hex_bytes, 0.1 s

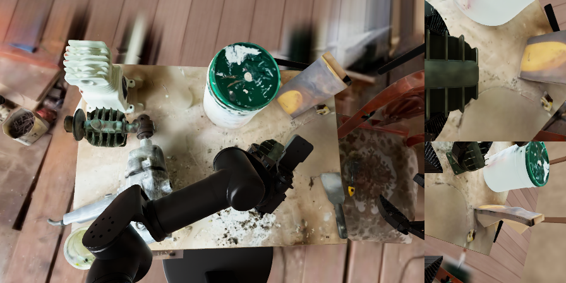R 508 604 11, -35 61 71, 90 0 44, 105. L 264 785 91, 28 86 42, 83 0 -56, 88. Camera 859, 11 98 17, 99 -12 0

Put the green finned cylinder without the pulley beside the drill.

80080080080080080000C8177F97EB80180F7FD8BC
